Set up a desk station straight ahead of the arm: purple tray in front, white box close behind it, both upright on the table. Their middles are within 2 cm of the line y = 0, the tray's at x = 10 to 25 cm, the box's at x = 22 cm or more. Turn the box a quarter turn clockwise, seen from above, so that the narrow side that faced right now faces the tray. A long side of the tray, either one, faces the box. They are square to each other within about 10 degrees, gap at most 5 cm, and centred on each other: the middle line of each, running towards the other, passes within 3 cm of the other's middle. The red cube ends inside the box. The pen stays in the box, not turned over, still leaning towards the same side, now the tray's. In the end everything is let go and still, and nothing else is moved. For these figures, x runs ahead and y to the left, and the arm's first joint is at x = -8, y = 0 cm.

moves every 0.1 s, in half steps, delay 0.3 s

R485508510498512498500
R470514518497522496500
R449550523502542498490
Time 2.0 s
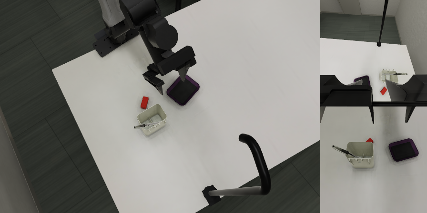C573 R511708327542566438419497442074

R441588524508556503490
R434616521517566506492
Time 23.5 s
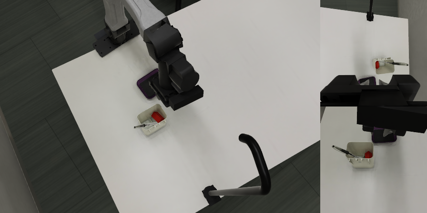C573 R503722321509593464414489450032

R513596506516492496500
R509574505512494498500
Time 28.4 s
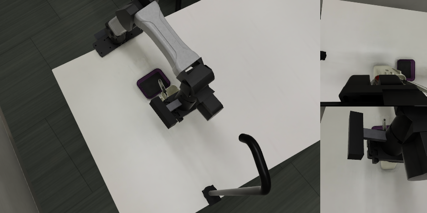C573 R521739319473594481440499580001

R500498502497498504500
R500498502497498504500
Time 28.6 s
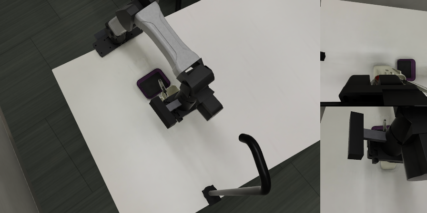C573 R521739319473594481441499580001

hold
hold
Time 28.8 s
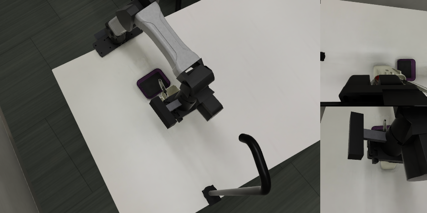C573 R521739319472594481441499580001

hold
hold
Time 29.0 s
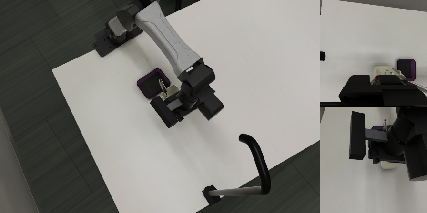C573 R522739319472594480440499580001

hold
hold
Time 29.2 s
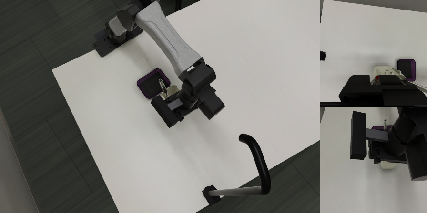C573 R522739319471593479440499580001

hold
R498500502500500500528
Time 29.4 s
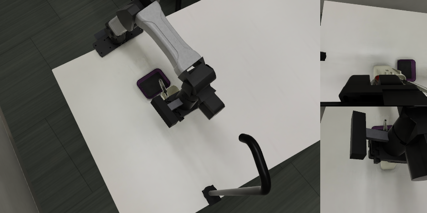C573 R522739319471593479440499580001

R500500502500500500528
R500498502500500500521
hold
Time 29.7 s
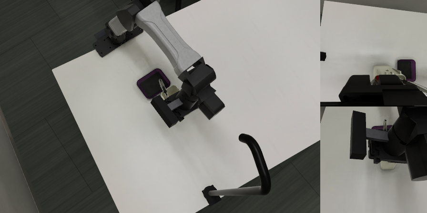C573 R521739319471593479440499580007

hold
hold
